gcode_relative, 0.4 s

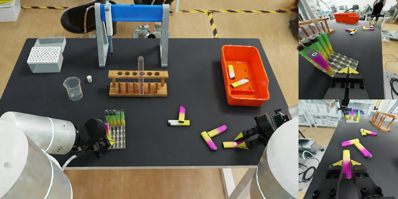R 547 -319 18, -2 76 -65, 100 3 0, 21. L 550 138 20, 31 -64 -71, -90 -43 -1, 0. Camera 66 24 859, 63 -2 -78, -2 -100 1

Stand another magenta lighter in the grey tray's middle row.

T1 G91 G1 X-0.1 Y-0.3 Z9.3 A-0.3 B0.0 C-0.2 S11.5
